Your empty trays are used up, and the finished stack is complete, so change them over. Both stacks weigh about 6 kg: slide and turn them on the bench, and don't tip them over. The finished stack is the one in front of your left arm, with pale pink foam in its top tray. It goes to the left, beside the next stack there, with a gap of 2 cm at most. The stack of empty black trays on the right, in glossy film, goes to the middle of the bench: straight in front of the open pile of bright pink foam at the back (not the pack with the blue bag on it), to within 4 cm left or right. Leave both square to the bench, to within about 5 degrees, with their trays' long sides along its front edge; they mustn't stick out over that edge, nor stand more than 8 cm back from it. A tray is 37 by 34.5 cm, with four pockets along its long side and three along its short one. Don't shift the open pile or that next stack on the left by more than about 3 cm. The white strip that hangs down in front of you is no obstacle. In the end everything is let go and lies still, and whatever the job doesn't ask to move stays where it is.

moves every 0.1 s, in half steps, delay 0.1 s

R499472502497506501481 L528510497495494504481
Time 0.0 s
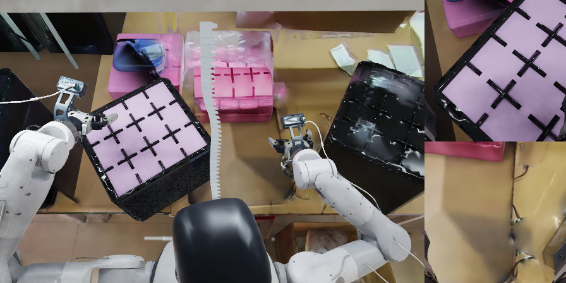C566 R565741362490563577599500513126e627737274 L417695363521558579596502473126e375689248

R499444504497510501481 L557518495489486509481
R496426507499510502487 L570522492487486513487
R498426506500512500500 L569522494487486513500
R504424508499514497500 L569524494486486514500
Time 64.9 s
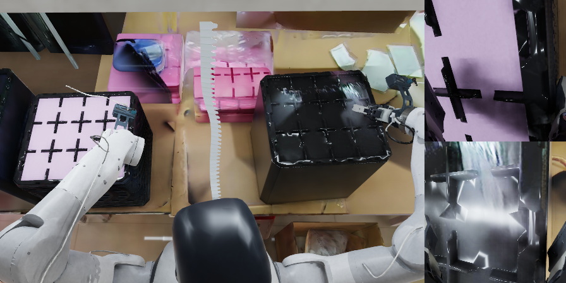C566 R625719374466569564591540505114e619681261 L422732350468585542591540489110e417648256

R462494499499494504500 L481494499
R462494499499492504500 L480494501
R463494497501492503500 L479494503
R463492497501492503500 L479492503
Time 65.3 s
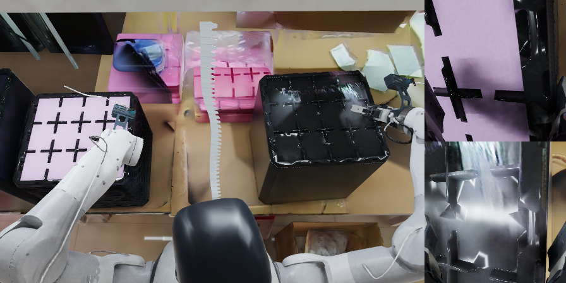C566 R624719374466570563591540505114e618681261 L422732350468585541591540488111e417648256

R461492498499492504500 L477492502502496504500
R463492497499492504500 L476490503504496505500
R462492499501492506500 L475490505504498505500
R461492498501492506500 L475490505504498505500
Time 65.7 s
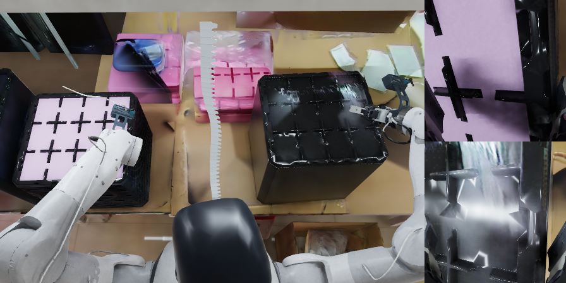C566 R622719373466570562591540505114e618680261 L421732349468585541591540488111e416648255

R461492498499492504500 L475490505502496504500
R461492498501492503500 L474490507504496505500
R462492499501492503500e503502495 L474490507504496505500
R462492499501492506500e503504495 L473490508504496505500
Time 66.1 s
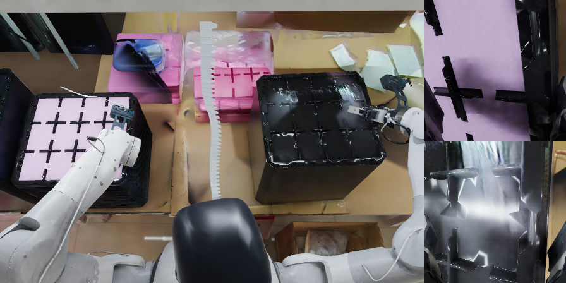C566 R621719373466571561592540505114e618680260 L421732349468586541591540488112e416648255

R462490499501492506500 L473490508504496505500
R461490498501492506500 L473490508504496505500
R459490497501492506500 L471490507504496505500
R459490497501492506500 L471490507504496505500
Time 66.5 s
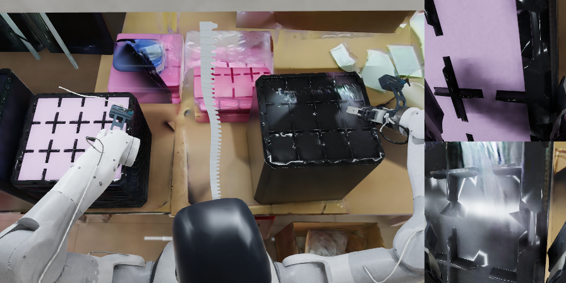C566 R620719373465571561591541505114e618681260 L420732349468586541591539488112e416648255

R461492498499492504500 L471490507504496505500
R463492497501492503500 L471490507504496505500
R462490499502492504500 L471490507504496505500
R461490498501492506500 L471490507504496505500
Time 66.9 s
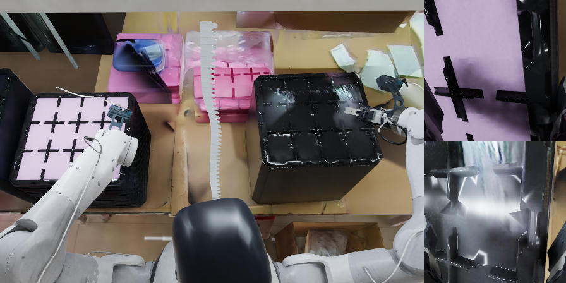C566 R618719372464572560591541506114e618680260 L419732349468586541591539488112e415648254

R465490498501492506500 L474490507504496505500
R468490498502492504500 L476490508504496505500
R469490499502494504500 L476490508504496505500
R469490499502494504500 L477490509504496505500
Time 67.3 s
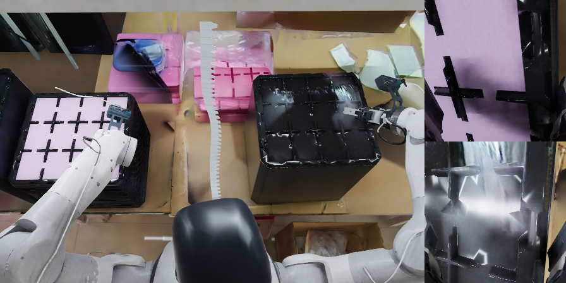C566 R617719372464572560591541506114e618680259 L419732349468586541591539488112e415648254

R473490501502494504500 L477490509504496505500
R473492501502494504500 L477490509504496505500
R473490501502494504500 L477490509504496505500
R473490501502494504500 L478490507504496505500
R473492501502494504500 L477490509504496505500
R473492501502494504500 L477490509504496505500
R473490501502494504500 L477490509504496505500
R473490501502494504500 L478490507504496505500
R473490501502494504500 L478490507504496505500
R473492501502494504500 L477490509504496505500
R483494501 L488494504502496504500
R493496500502496501500 L497496501
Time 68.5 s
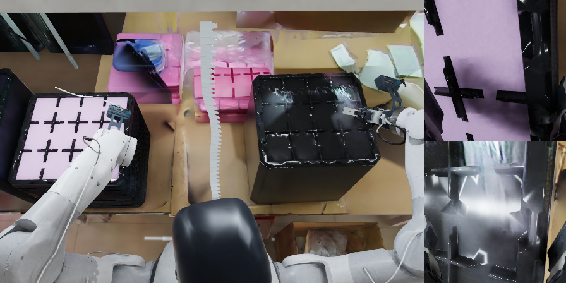C566 R617719371463572559591541506114e618680259 L419732349468586541591539488112e415648254

R501498503 L506492499502498501500
R507500504499500502500 L513488499
R507504512499498502500 L514468497
R508508517497496501500 L514450497500502500500
